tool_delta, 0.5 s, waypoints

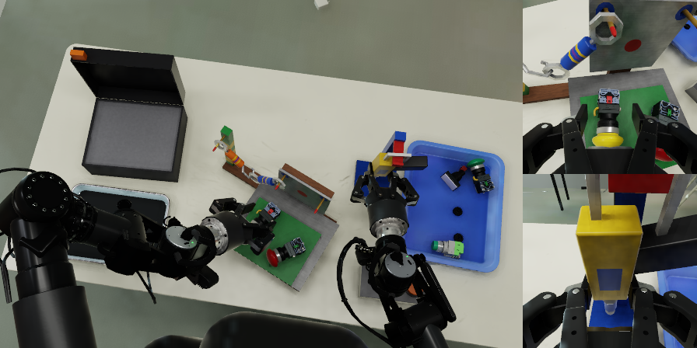R 255 1031 346, 5 43 90, 100 2 -6, 37. L 0 1030 242, 55 73 40, 71 -15 -69, 58. Camera 1154, 0 95 31, 100 0 0

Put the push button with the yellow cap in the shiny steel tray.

R500500477500499500523 L493498523500500500501
